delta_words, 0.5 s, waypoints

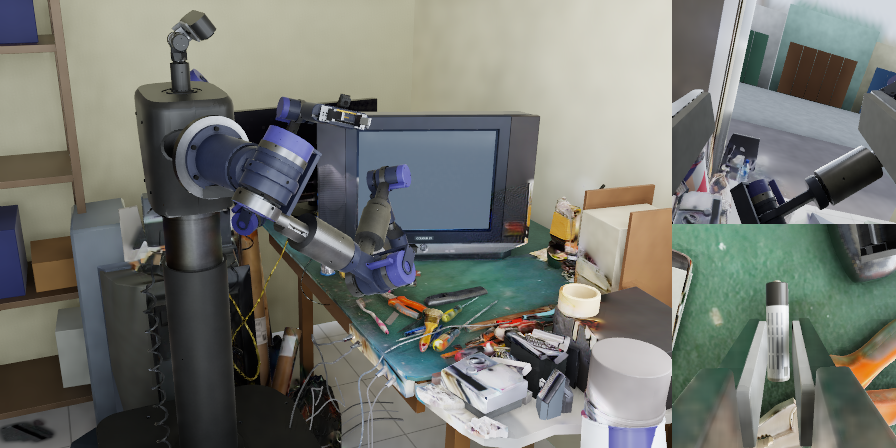R 195 823 1803, 31 95 7, 24 -1 -97, 11. L 44 351 1702, 37 -14 -92, -91 -26 -33, 64. Camera 876, 0 34 94, 100 0 0

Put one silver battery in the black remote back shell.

R right 70 up 6 near 32 tipnear 6 ccw 8 tipleft 13 close 5 L left 1 up 3 near 1 tipaway 0 close 1
